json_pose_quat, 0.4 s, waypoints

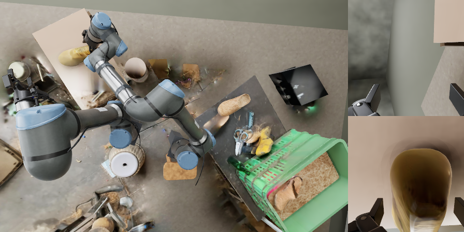R 404 582 34, -39 43 -81, -75 -66 1, 88. L 152 767 200, 71 61 -34, -21 -28 -94, 87. Camera 270 107 1090, -6 -16 -99, 35 -93 13
{"right": {"position": [0.404, 0.582, 0.034], "rotation": [0.121, -0.867, 0.393, 0.280], "gripper": 0.088}, "left": {"position": [0.152, 0.767, 0.200], "rotation": [0.512, -0.757, 0.316, -0.257], "gripper": 0.087}}

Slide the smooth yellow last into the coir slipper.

{"right": {"position": [0.404, 0.581, 0.017], "rotation": [0.122, -0.868, 0.393, 0.280]}, "left": {"gripper": 0.088}}
